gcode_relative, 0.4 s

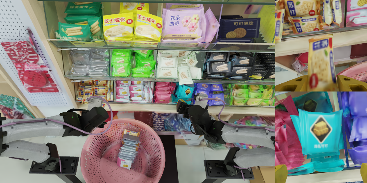R 272 -229 138, 94 8 -34, 0 -97 -23, 79. L 212 207 122, 76 -10 -65, -13 -99 0, 30. Camera -263 14 954, 59 1 -81, 2 -100 0

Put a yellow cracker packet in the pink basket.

T1 G91 G1 X31.2 Y-1.1 Z-11.1 A-0.6 B0.6 C-0.8 S77.4
T2 G91 G1 X-106.7 Y-31.6 Z-51.7 A1.1 B10.1 C0.7 S25.8
